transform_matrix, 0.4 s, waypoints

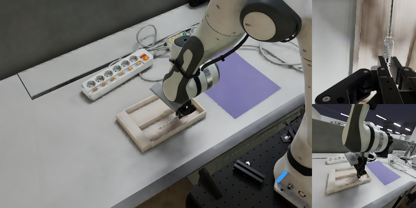R 428 136 33, 0 0 -100, 100 8 0, 13. Camera -228 680 1115, 53 -35 -77, -56 -83 0
matrix: -0.083 0.997 -0.003 0.428 0.997 0.083 0.001 0.136 0.001 -0.003 -1.000 0.033; gripper: 0.013

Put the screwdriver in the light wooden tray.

matrix: -0.082 0.997 -0.004 0.435 0.997 0.082 0.003 0.139 0.003 -0.004 -1.000 0.027; gripper: 0.034
